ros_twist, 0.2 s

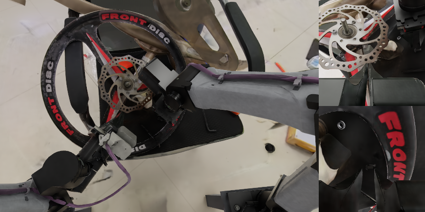R 282 -56 492, 33 -4 -94, -66 -73 -20, 19. L 251 66 584, 81 -59 -5, -53 -68 -51, 2. Camera 57 3 1044, 42 -8 -90, -9 -99 5

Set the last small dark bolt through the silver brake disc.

right_twist: {linear: {x: -0.014, y: 0.017, z: -0.022}, angular: {x: 0.00, y: -0.01, z: 0.03}}
right_gripper: {position: 0.018}
left_twist: {linear: {x: 0.000, y: 0.000, z: 0.000}, angular: {x: 0.00, y: 0.00, z: 0.00}}
left_gripper: {position: 0.002}
